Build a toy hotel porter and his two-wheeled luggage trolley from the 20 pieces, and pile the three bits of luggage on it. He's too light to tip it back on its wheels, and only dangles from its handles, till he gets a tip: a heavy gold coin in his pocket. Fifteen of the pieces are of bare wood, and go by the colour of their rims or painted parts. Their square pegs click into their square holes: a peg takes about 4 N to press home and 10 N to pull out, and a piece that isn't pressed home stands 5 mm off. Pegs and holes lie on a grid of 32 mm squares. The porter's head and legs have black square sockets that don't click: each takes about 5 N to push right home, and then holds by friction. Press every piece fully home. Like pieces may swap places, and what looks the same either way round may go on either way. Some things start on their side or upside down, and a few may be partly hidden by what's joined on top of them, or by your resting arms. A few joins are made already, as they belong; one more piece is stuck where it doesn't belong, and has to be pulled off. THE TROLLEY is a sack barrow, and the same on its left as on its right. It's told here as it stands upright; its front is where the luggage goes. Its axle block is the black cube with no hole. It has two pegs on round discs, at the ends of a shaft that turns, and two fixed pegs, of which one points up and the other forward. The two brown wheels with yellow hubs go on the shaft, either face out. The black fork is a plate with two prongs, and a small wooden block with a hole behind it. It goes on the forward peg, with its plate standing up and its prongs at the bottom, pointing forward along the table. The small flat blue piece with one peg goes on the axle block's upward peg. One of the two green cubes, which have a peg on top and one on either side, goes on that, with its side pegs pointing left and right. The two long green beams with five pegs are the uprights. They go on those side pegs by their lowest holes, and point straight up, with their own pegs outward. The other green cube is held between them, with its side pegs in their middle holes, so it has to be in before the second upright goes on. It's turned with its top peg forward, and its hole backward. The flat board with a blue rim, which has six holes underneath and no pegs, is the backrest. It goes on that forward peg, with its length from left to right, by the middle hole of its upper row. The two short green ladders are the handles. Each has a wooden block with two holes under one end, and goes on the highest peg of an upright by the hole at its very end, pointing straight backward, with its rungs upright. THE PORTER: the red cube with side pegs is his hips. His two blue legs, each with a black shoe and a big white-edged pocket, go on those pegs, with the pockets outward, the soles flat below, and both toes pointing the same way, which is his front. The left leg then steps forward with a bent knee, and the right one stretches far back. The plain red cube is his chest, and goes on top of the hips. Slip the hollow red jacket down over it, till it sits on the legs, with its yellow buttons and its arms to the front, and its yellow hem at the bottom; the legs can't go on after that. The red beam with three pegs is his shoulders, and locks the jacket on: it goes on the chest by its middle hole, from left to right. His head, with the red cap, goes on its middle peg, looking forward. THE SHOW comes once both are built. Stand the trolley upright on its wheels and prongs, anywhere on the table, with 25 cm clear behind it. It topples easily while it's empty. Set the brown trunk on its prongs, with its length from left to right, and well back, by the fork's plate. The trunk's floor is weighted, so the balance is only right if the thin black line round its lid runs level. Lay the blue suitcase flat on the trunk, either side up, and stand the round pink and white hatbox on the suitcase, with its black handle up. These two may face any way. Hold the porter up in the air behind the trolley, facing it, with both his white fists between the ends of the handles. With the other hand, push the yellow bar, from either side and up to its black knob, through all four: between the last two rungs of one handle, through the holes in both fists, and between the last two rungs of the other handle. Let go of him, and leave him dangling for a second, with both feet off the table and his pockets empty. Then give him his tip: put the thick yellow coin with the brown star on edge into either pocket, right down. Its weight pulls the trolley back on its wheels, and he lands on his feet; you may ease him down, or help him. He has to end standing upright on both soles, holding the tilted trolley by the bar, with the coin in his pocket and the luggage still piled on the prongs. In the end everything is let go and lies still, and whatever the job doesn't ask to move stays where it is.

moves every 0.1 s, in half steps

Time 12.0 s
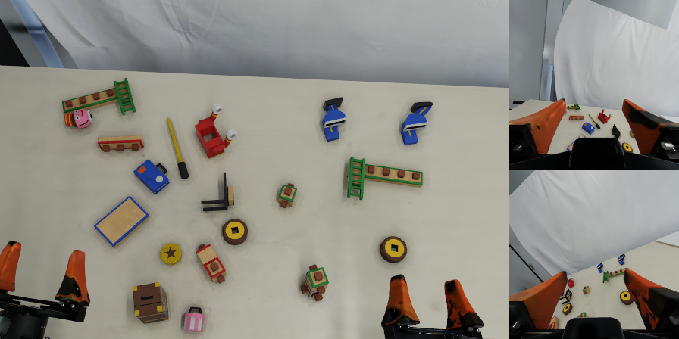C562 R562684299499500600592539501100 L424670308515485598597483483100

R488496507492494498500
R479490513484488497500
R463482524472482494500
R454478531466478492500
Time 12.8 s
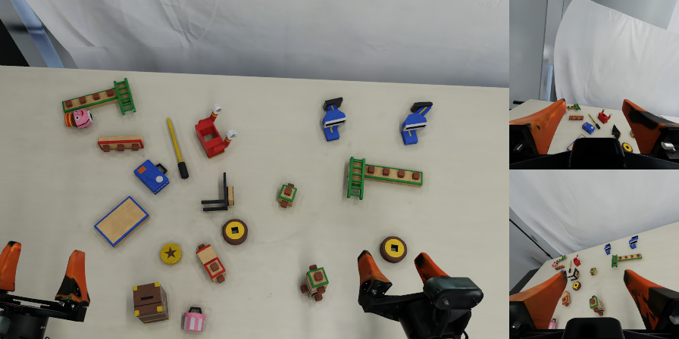C562 R549681308479533592594534510100 L424670308515485598597483483100

R424506548465476480500
R424512546467478480500
R446508535477484485500
R446514531479484485500
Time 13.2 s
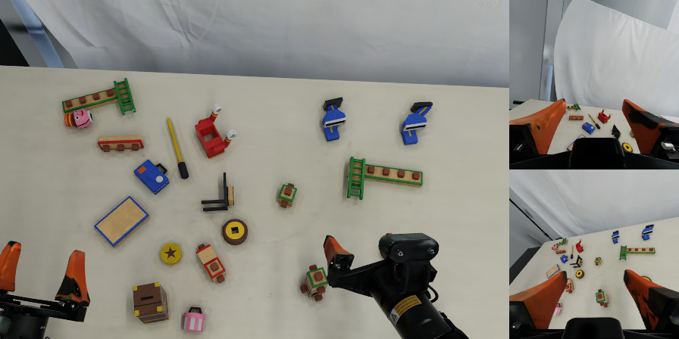C562 R538682314472551581595527516100 L424670308515485598597483483100

R438520531477482483500
R439520529479482485500
R437524527479482483500
R431530526479480483500
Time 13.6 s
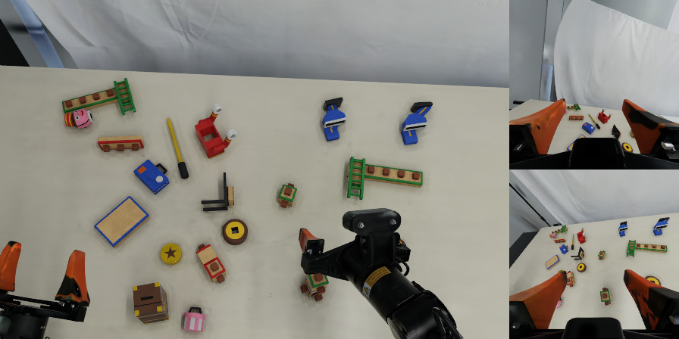C562 R529686319470563571595521522100 L424670308515485598597483483100

R429532522479482485500
R429538520479482483500
R429542516479482483500
R427544514479482483500
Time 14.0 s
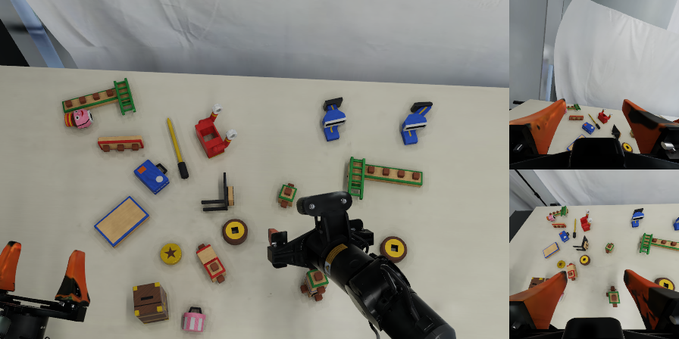C562 R517693323470575559594516529100 L424670308515485598597483483100

R426548510481482483500
R426552506481482483500
R428554504481482481500
R448538501487486487500
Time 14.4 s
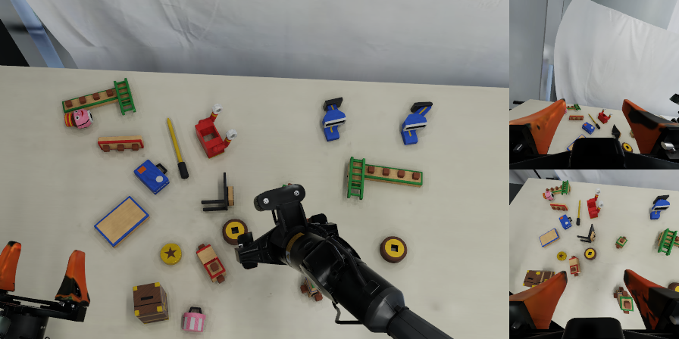C562 R506702324472583548593510536100 L424670308515485598597483483100

R450540497487486487460
R446548493487484485460
R438558493485484483464
R454544492489488487483
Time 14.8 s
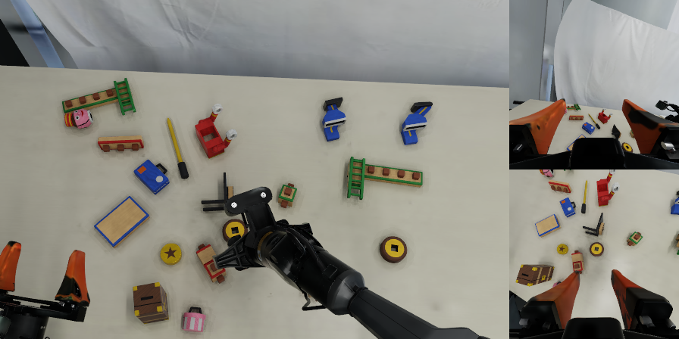C562 R497710323476589539590506543054 L424670308515485598597483483100

R457546490489488487493
R453552486487486487500
R447560485487484483500
R457548484489488487500
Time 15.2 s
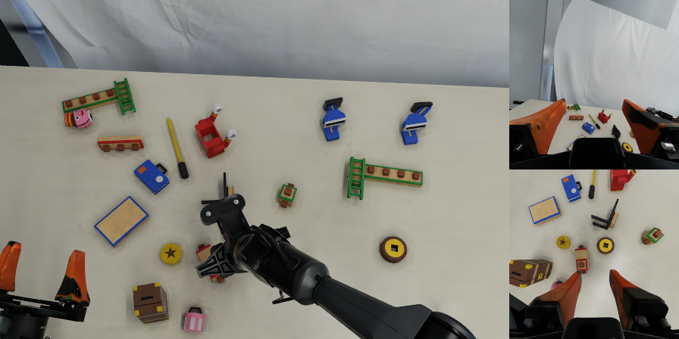C562 R490719321480593531587502549050 L424670308515485598597483483100

R465542484489490489500
R469538486491490490500
R471538488491490490500
R475534485493492490500
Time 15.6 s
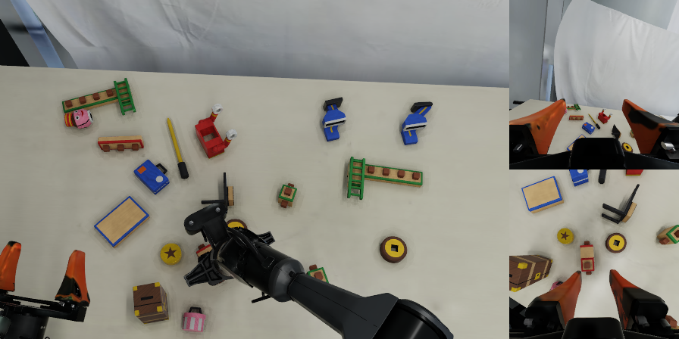C562 R486725319484595526585500553050 L424670308515485598597483483100

R479526487496492492500
R483522491496494494500
R488518497
R492518500
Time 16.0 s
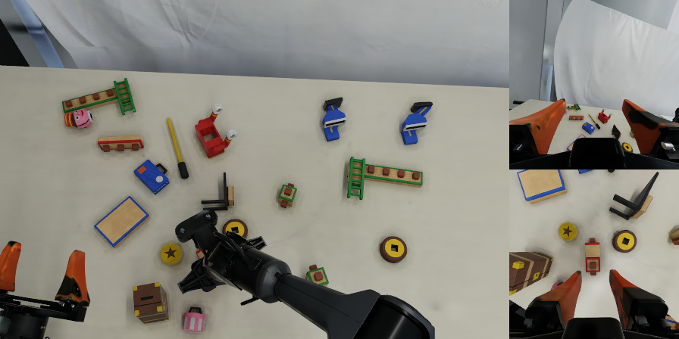C562 R483729318486596524583499555050 L424670308515485598597483483100

R492518500
R490516501500498498500
R488514501
R488508503
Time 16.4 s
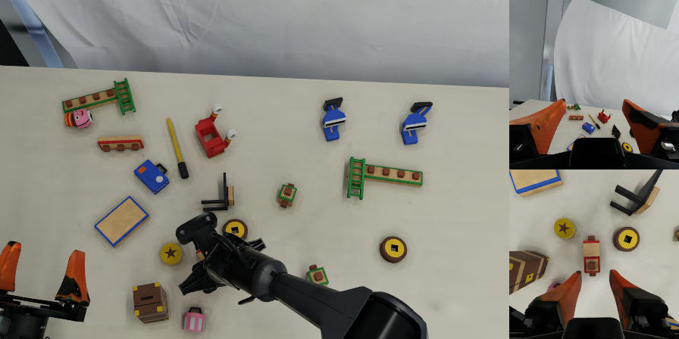C562 R484732317488597522583498556050 L424670308515485598597483483100

R488502505
R490498505
R490498505
R490498505
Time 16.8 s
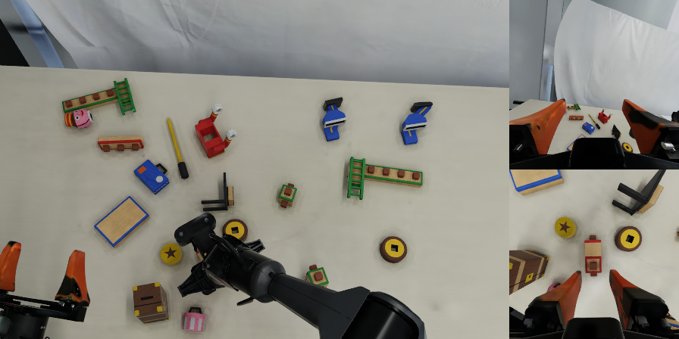C562 R483732317488597522583498556050 L424670308515485598597483483100

R490496505
R492498504
R496498504
hold
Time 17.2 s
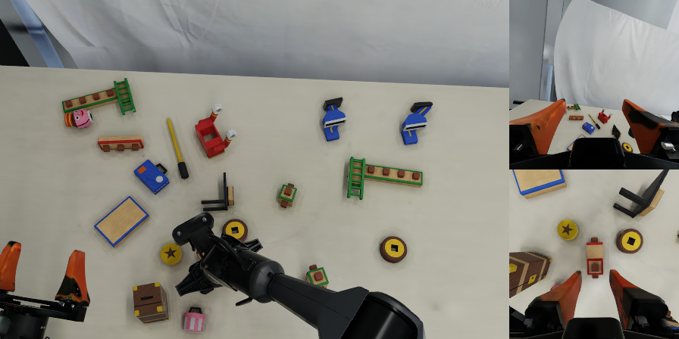C562 R482732317487596523583498556050 L424670308515485598597483483100

hold
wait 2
R498512504
R496524506500498498500
R496532508
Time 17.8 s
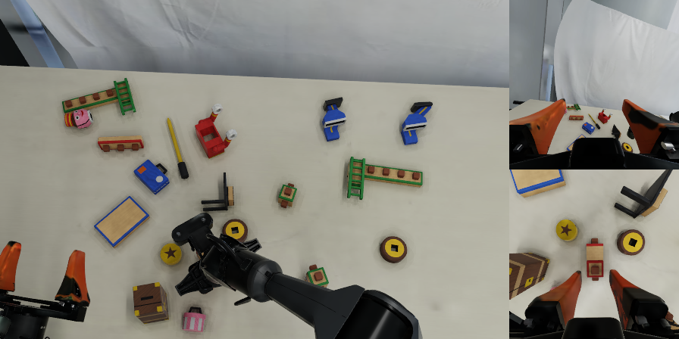C562 R482734318487596523582498557050 L424670308515485598597483483100

R497532510
R497526510
R499520510
R500512508
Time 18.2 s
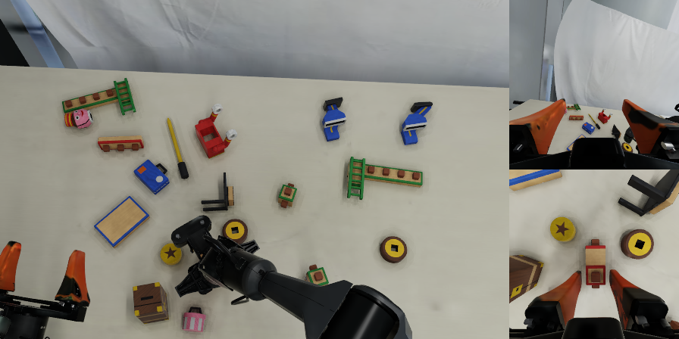C562 R481739319487597523582497557050 L424670308515485598597483483100

R500510508
R500512508
R500516508
R502512508
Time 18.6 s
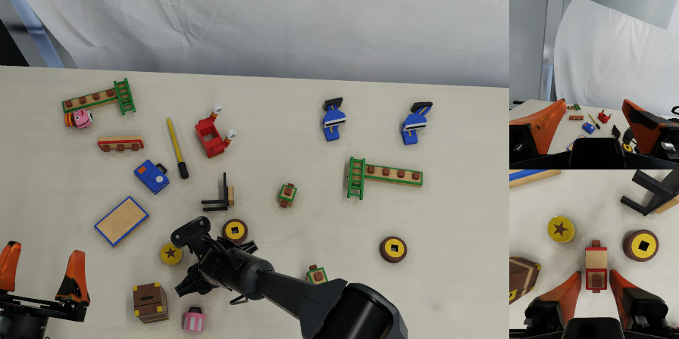C562 R480741319487597523582497557050 L424670308515485598597483483100

R502508506
R504504506
R504502506
R504502506
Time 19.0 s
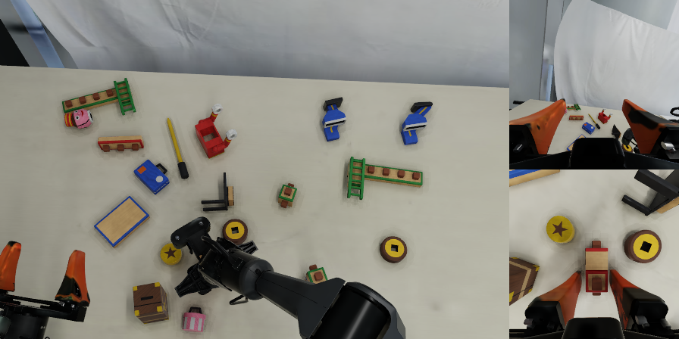C562 R480742319487597523582497558050 L424670308515485598597483483100

R504502506
R504500506
R504500504500502500460
R504500504500500500460
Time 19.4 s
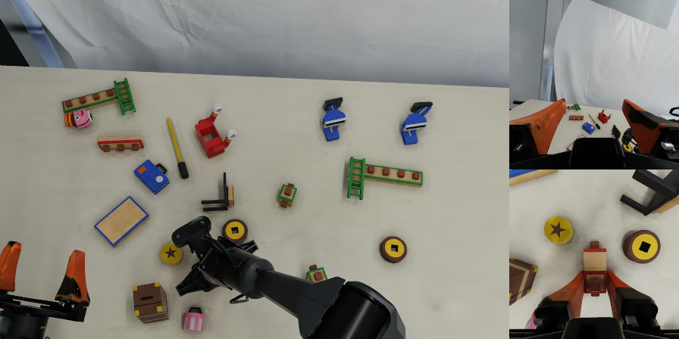C562 R480742320487597523582497557033 L424670308515485598597483483100

R502500502500500500465
R502500500500500500470
R500500498500500500470
R500500498500500500470
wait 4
R502480498 L512500503496508494500
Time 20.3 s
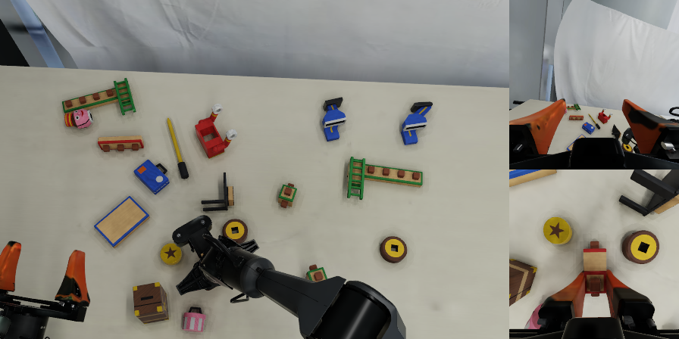C562 R481742320487596523582497557031 L424670308515485598597483483100

R502462498 L525500509491514488500
R524442499496490500490 L541502514485524481500
R542430500492482500490 L553496517483530475500
R538446498492486500490 L543490512489524481500
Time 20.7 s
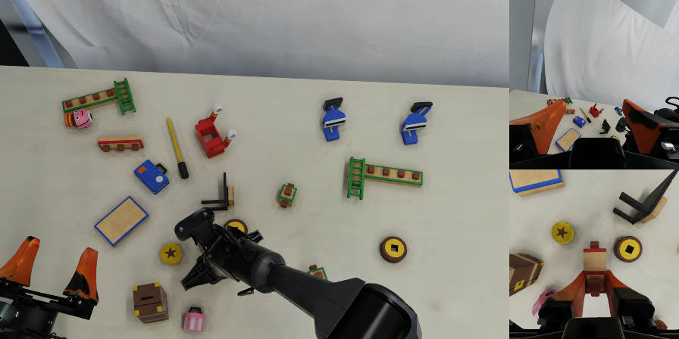C562 R483734322485596522578498562031 L429672311524492597593473474100

R550460489488480503490 L547490512487524479500
R561466483486474505490 L555492515483528477500
R569462480488466509490 L567494516477532473500
R567456478491464515490 L573494516476534471500
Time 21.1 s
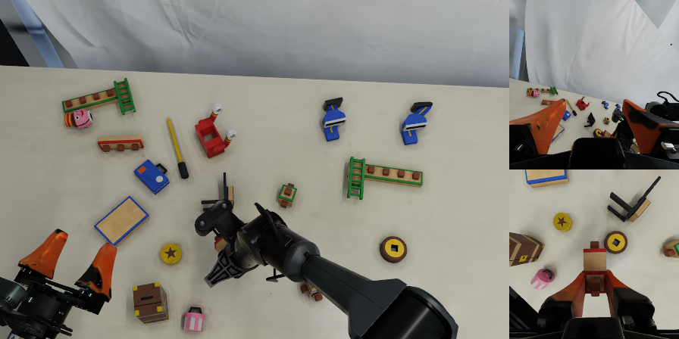C562 R493727321478596515569504572031 L437673313538499593585460465100

R559452477495464518490 L577496514474534469500
R553452475499462520490 L579498512472532469500
R547452473503462522490 L581502510470532472500
R543450474507462526490 L583504510471530474500
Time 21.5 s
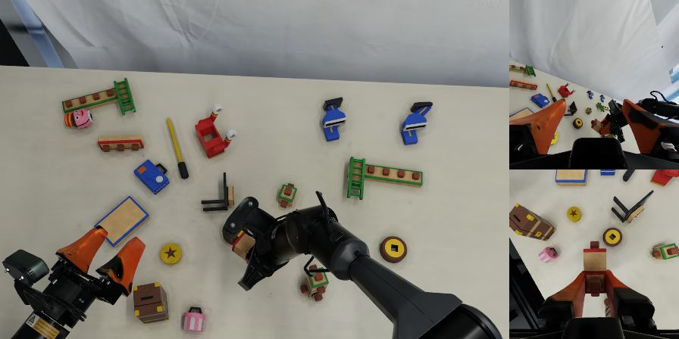C562 R502719320465593511552509585031 L449675316553508584571441461100

R539448474513464527490 L587510507469528474500
R535446474517466527490 L590512505469528476500
R529448476521468527490 L590516501467526476500
R523452481523470525490 L588518499467524478500
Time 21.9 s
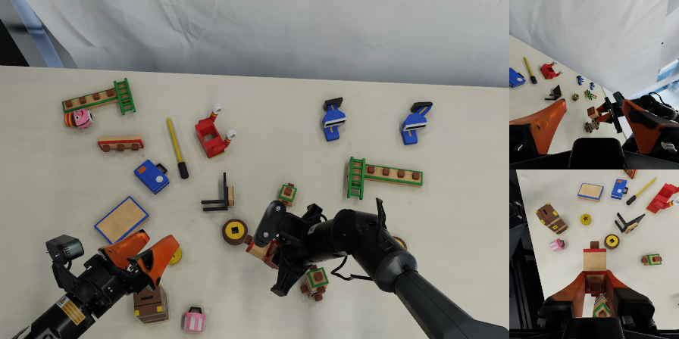C562 R509711319450586515535504594031 L463680317567517573557426465100

R513466481515478519490 L566510498475518483500
R507472484513484515490 L564512497477516485460
R505474486511488515490 L572518492475516485460
R503476486509490514490 L568518490477516487464
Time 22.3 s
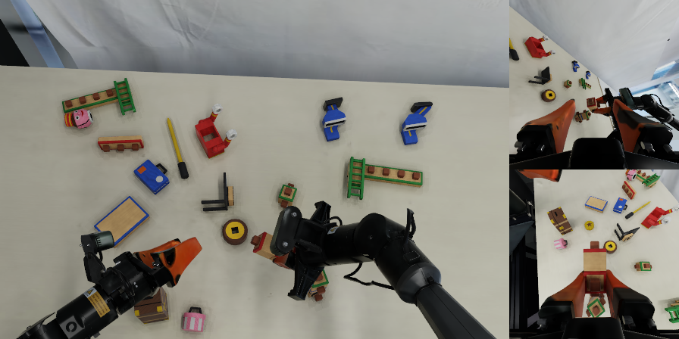C562 R512707318443580519527497596031 L473685316574523563549417472061

R499484486505492510490 L567520488475514487483
R495490486500494506490 L571526486473514487494
R495494486496496506490 L571526484475512487500
R493494488496498506490 L566524490479510489500
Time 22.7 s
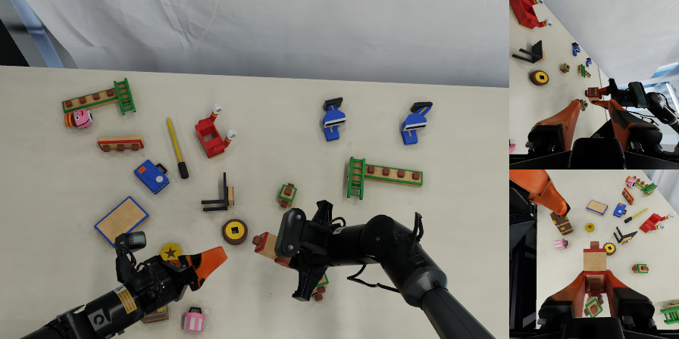C562 R512706318441579520525494597031 L484692314579530553545412483050

R493494488494498504490 L558518497483508491500
R493496488494498504490 L552512499488506493500
R495496490 L546508500492504492500
R496496494 L536506500494504494500
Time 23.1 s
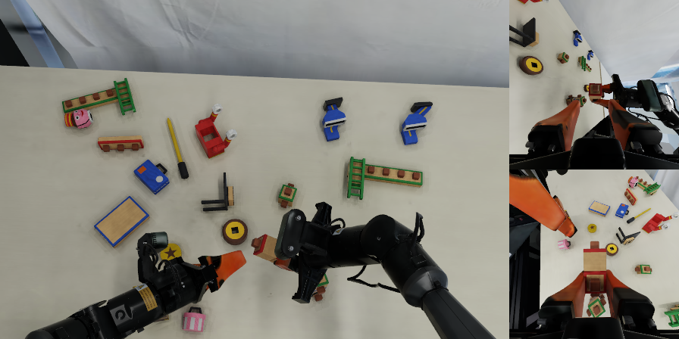C562 R511706317440578518524496597031 L491696313581533549542410489050

R498496498 L530500504498502494500
L526496507
L526496509
L525496511
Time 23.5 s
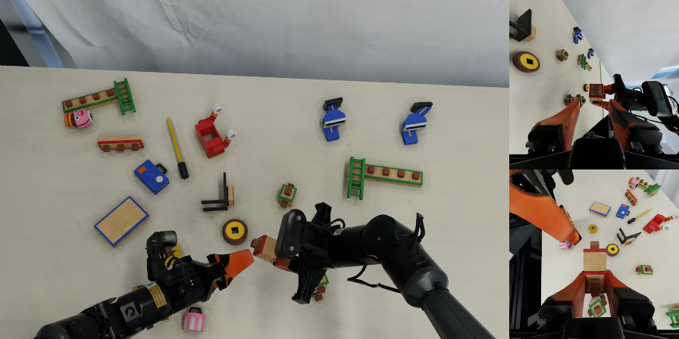C562 R511706316440578517524497597031 L494698314581533548542410491050

L525496511
L523494509
L518492507
L514492503
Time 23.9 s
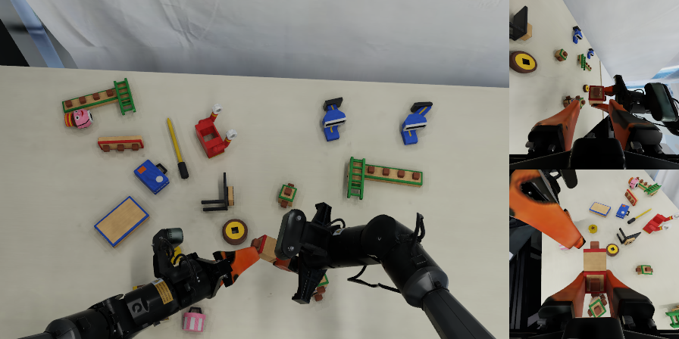C562 R511706316440578517524497597031 L496698315581533548542409491050

L510492501
L510492501
L510492501
L510492501
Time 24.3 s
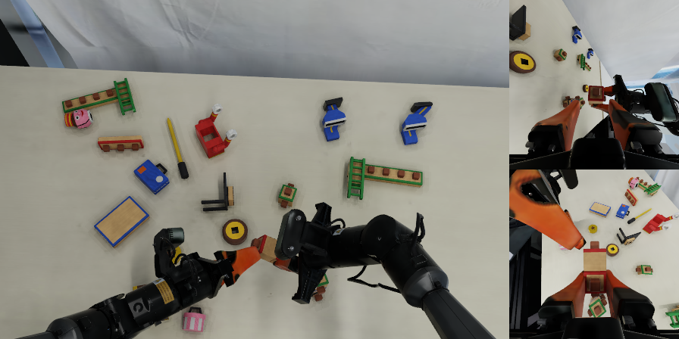C562 R511706316440578517524497597031 L496698315582532548541409490050

L508492502
L504494500
hold
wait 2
L508504506
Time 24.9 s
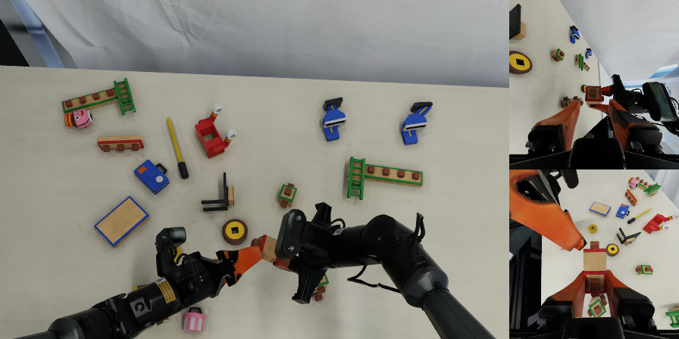C562 R511706316440578517524497597031 L497697315582531548540409489050

L519508511
L525510515
L525510515
L521508513
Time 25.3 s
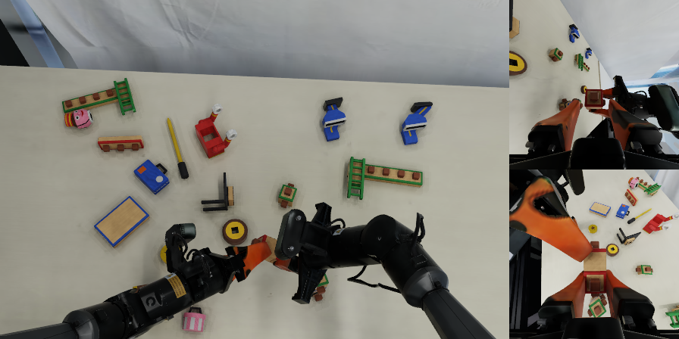C562 R511706316440578517524497597031 L501699318582531548540409489050

L517506511
L510504507
L510502505
L510504505
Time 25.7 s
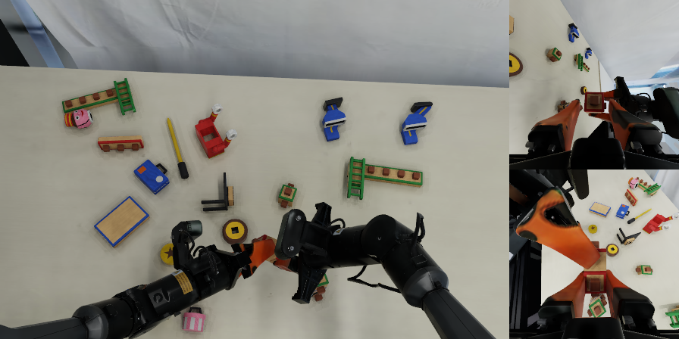C562 R511705316440578517524497597031 L503700319582531548540409489050

L514504507
L510504507
L508502506
L504500502
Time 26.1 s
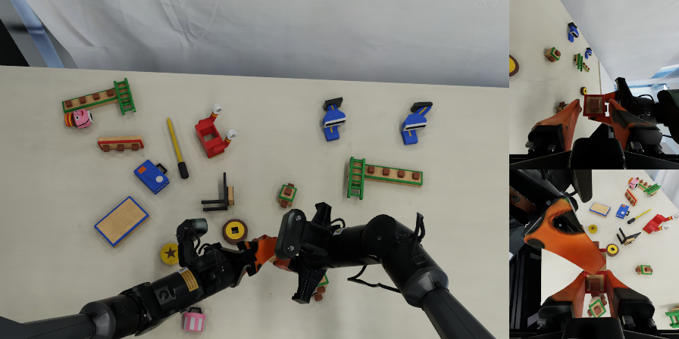C562 R511705316440578517524497597031 L505700320582531548540409489050

hold
L500500500502500500460
L498502500502500500460
L498502500502500500465
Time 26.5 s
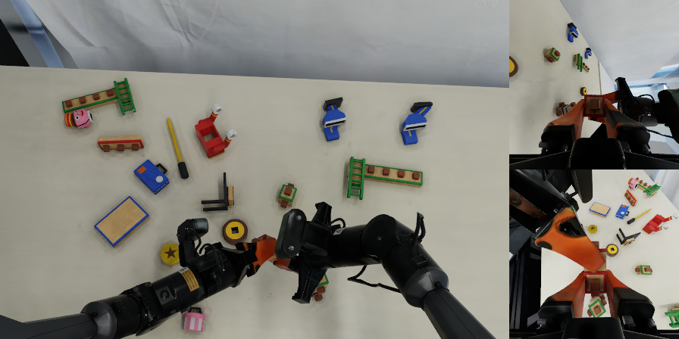C562 R511705317440578518524497597031 L505700320582531548541409489031

L498500500500500500470
L498500500500500500470
L498500500500500500470
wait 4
R504508496 L494498504500498500490
R508512494500498496490 L490496509500496498490
R511518489498498494490 L487494513498494498490
R513522487498498492490 L483494519498492498490
R515526485498498492490 L481494523498490496490
R515524485498498492490 L481494521498490496490
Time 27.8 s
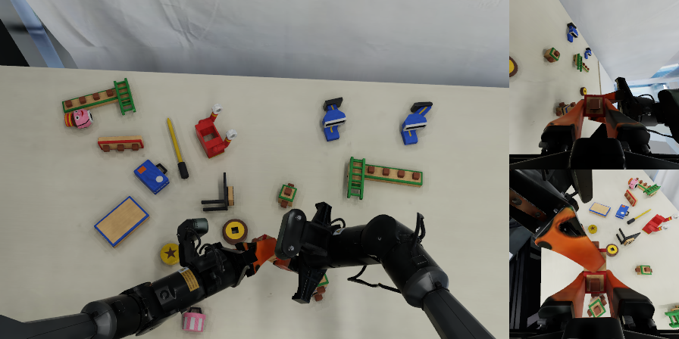C562 R511705317440578518524496597031 L505700320582530548540409488031

R519528485495498490490 L479490525498490496490
R521532483495498490490 L476488529498488496490
R523534483495498488490 L474486533498486494490
R527536483493496488490 L472484536498484494490
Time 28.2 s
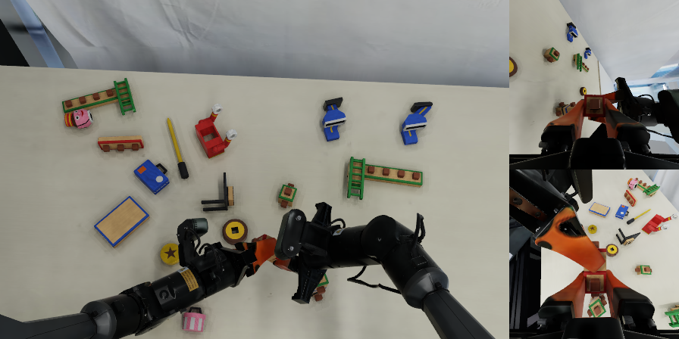C562 R511705317440578518524496597031 L505700320582530548540409488031

R527536483493496488490 L472484534498486494490
R525536481493496488490 L474486533500486494490
R525536481493496488490 L472486534500486494490
R525536481493496488490 L474484533500486496490
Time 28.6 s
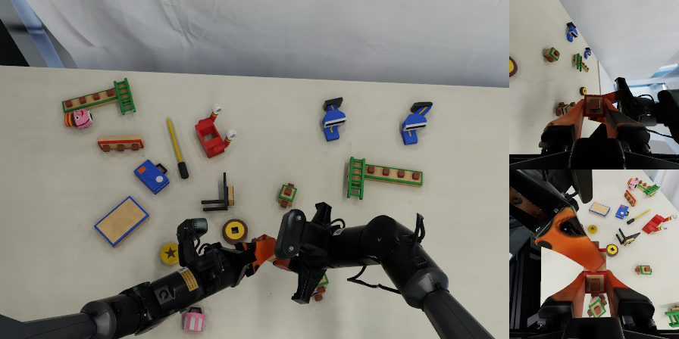C562 R511705317440578518524496597031 L505700320583530548540409489031

R527536481493496488490 L474484533500486496490
R527536483493496488490 L474486533500486496490
R527536483493496488490 L474486533500486496490
R527536483493496488490 L474484533500486496490
R527536481493496488490 L474486535496490496490
R529538480493496488490 L474486535494496496490
R529538480493498488490 L474482535495488488490
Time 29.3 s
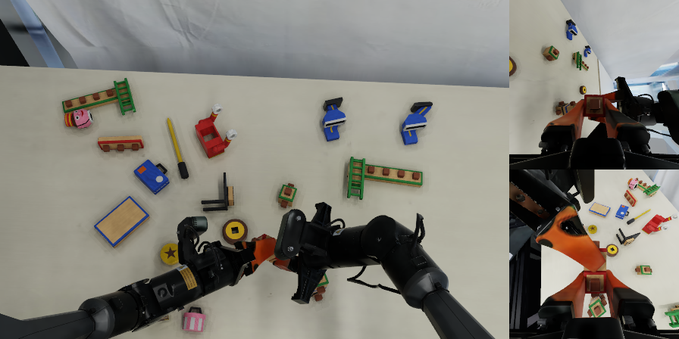C562 R511705316440578518525497597031 L505700320584530545539409489031

R529538480493498488490 L474480535499480482490
R529538480493496488490 L474476535505472486490
R529540482493496488490 L474472535510468493490
R527538483491498488490 L474480535504478504490
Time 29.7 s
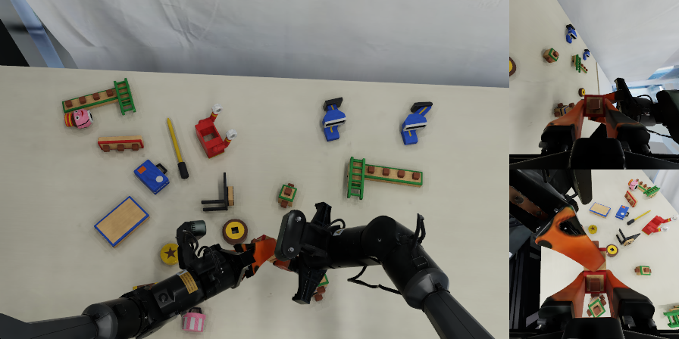C562 R511705316440578518523495597031 L505700320582528550538408488031

R527538483491498488490 L474488535499490514490
R527538483491498488490 L474488535497492510490
R527538481491498488490 L474486535496490498490
R527538481493498488490 L472486538495486486490
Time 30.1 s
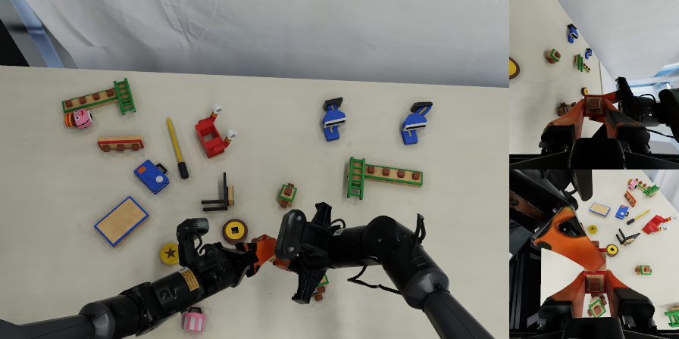C562 R511705316440578518524496597031 L505700320582532548542410488031

R527538483493498488490 L472486538495486486490
R529540482493496488490 L472486536497484488490
R529540482493496488490 L474486535498484492490
R527540483493498488490 L474486537500484494490
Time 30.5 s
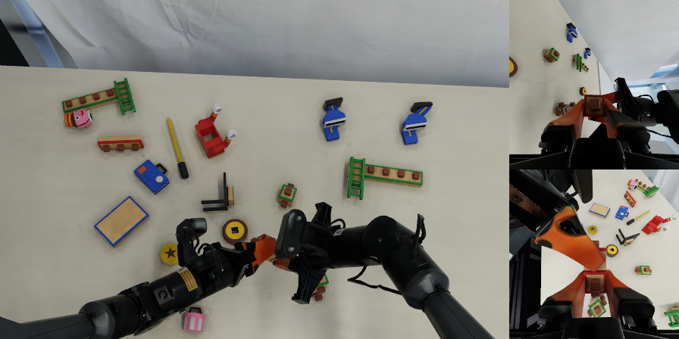C562 R511705316439577518524496597031 L505699320583530548540409488031

R527540483493498488490 L474486535500486494490
R529540482491498488490 L474486535500486494490
R529540482491498486490 L474486537498484494490
R529540480491498486490 L474486537498484494490
R533546478491496486490 L470484542496490494490
R539554478491496482490 L467482548494496494490
R533550474491494484490 L472476544495488484490
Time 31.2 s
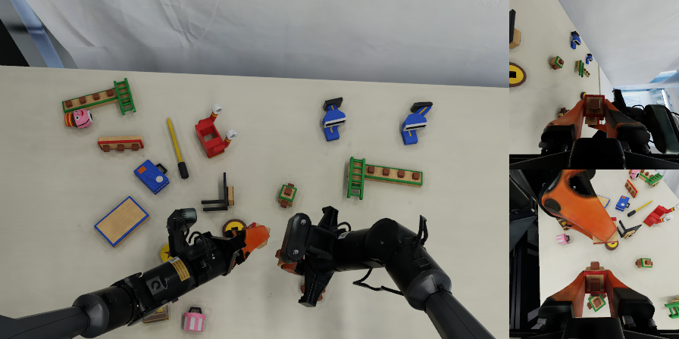C562 R515709315444581517524497597031 L500699326581530551538408493031

R515530481494494492490 L491472517503486474490
R507518490496496496490 L500466504513480481490
R506514492 L496474504516474497490
R506514492 L496490504510480505490
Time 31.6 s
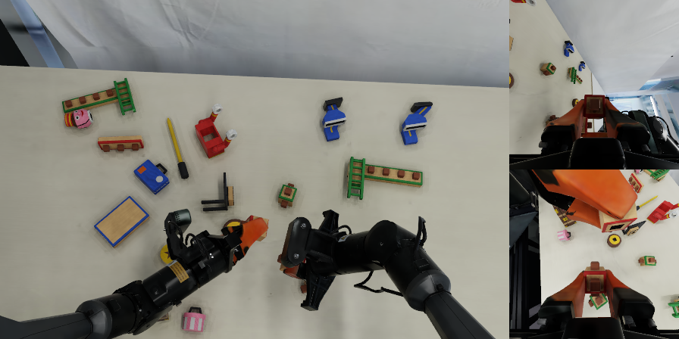C562 R516710314445582515523498597031 L500694327578519560531405490031

R506514492 L496502502503494512490
R506512494 L500508498497506516490
R504510494 L502514496493512522490
R502504498 L504514496491514523490
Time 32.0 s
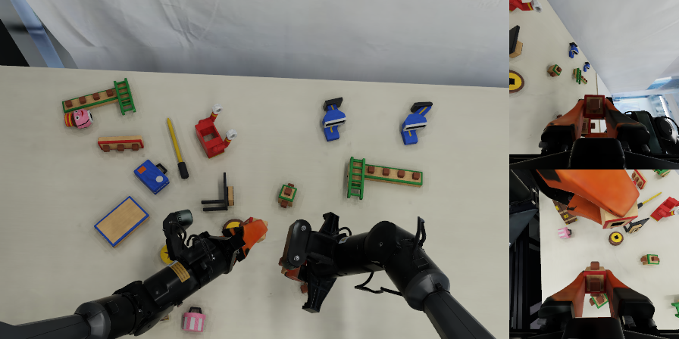C562 R516712313446583514522499597031 L500696327577527558539408491031

L502506500492508506490
L500496502495504490490
L500490502497500488490
L498496502500500492490
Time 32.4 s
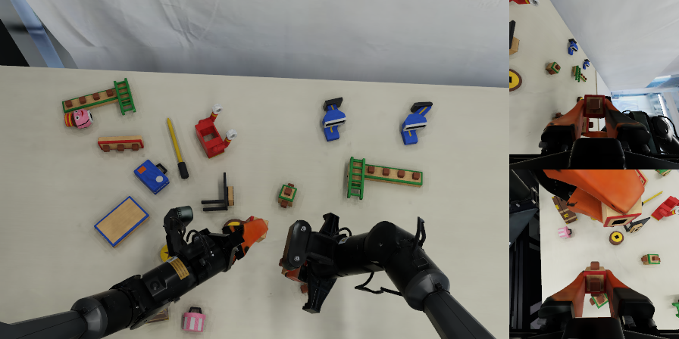C562 R517712313446583513522499597031 L500695327579526556536407492031

L498504500
L498508500
L498508502
L498508502
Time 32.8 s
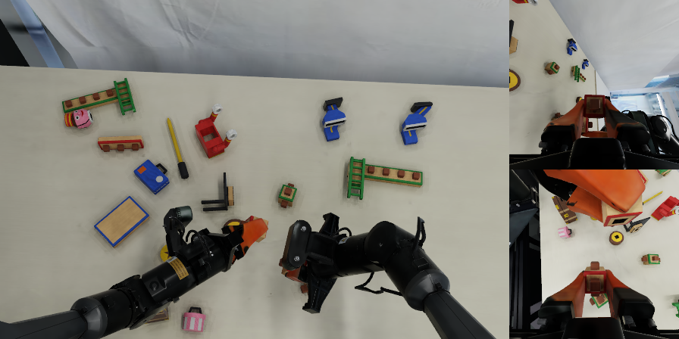C562 R517712313446583513522499597031 L500695327579525556536407491031

L498508500
L500506500
hold
hold
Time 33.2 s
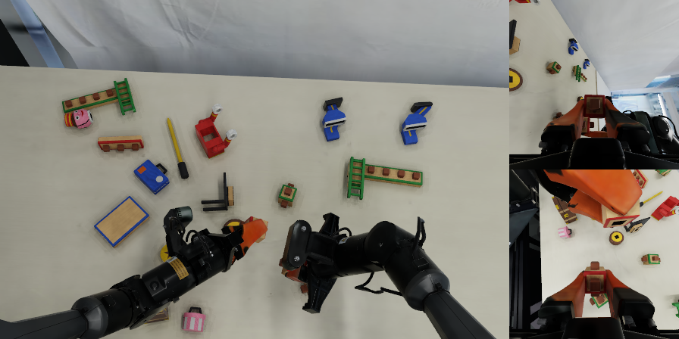C562 R517712313446583513522499597031 L500696327579526556536407492031

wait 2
R494502494496506496490 L492492506500498498490
R489506491492512492490 L485486515502496498490
R483510485485522487490 L476474529504492496490
R479512485485528483490 L472462540506488494490
